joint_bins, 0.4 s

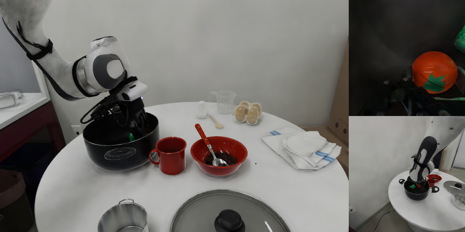R joints 31 51 -22 -105 4 157 77, 642 68 44, 11 -22 -97, 89 45 0, 56. Camera 133 -361 429, 77 48 -42, 50 -86 -6

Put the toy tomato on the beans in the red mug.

115 91 135 111 127 109 83 46
